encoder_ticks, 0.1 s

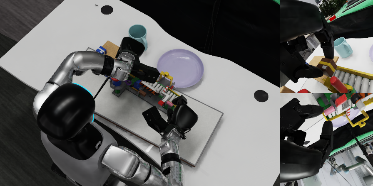R joints -17 -50 42 -6 0 17 -40, 340 -119 141, 45 60 -66, 84 -3 54, 18, tips -9 71 130, -7 99 128, -48 45 62. L joints -90 23 -101 23 -33 71 11, 398 101 176, 0 32 -95, -100 3 2, 27, tips 5 -71 131, 6 -102 130, -40 -46 63. Camera -286 -384 1383, 42 27 -86, 55 -84 0
1856,1481,2528,1985,2050,2245,1596,18,-9,71,130,-7,99,128,-48,45,62,1025,2305,898,2304,1669,2852,2169,27,5,-71,131,6,-102,130,-40,-46,63

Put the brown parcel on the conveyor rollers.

1856,1481,2528,1985,2050,2245,1596,24,-9,72,130,-7,98,128,-48,45,62,1040,2283,904,2322,1670,2861,2185,0,5,-71,131,6,-102,130,-40,-46,63
